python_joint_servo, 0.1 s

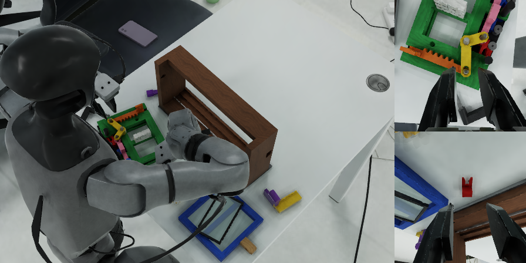R joints -80 -44 94 -25 -23 42 71, 250 -93 55, 20 -15 -97, 62 79 0, 36. L joints -22 93 -36 -27 -30 17 -47, 186 164 72, 2 -49 -87, -100 -4 0, 24. Camera -168 -475 1054, 40 38 -84, 69 -72 0
right.servo_j([-1.388, -0.773, 1.642, -0.428, -0.398, 0.730, 1.239])
right.gripper.move(0.036)
left.servo_j([-0.377, 1.631, -0.635, -0.469, -0.528, 0.298, -0.828])
left.gripper.move(0.024)

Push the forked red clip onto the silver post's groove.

right.servo_j([-1.395, -0.771, 1.645, -0.420, -0.396, 0.730, 1.242])
right.gripper.move(0.037)
left.gripper.move(0.025)
